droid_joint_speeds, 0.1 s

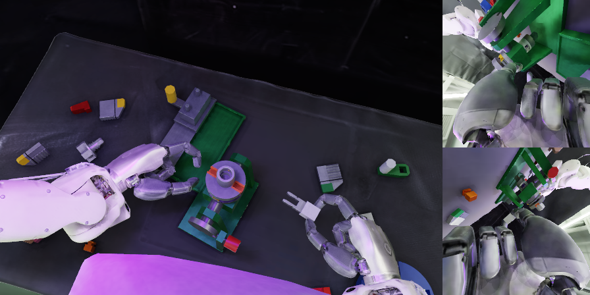R joints 51 -70 -3 113 -73 -44 -3, 381 -125 106, 33 82 -46, -92 39 4, 21, tips -42 -79 197, -41 -109 199, -21 -75 99, -2 -79 92, 15 -87 82. L joints 86 -59 -37 105 -51 -37 12, 409 108 114, 11 -85 -51, 98 18 -8, 22, tips -44 81 196, -43 111 196, -20 75 102, 0 77 96, 19 83 84. Camera 187 3 796, 38 9 -92, 24 -97 0

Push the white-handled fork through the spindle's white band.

[-0.04, 0.14, -0.05, -0.03, -0.12, -0.12, -0.11, 1.00, 0.000, 0.000, 0.000, 0.000, 0.000, 0.000, 0.000, 0.000, 0.000, 0.000, 0.000, 0.000, 0.000, 0.000, 0.000, 0.00, 0.00, 0.00, 0.00, 0.00, 0.00, 0.00, 0.75, 0.000, 0.000, 0.000, 0.000, 0.000, 0.000, 0.000, 0.000, 0.000, 0.000, 0.000, 0.000, 0.000, 0.000, 0.000]
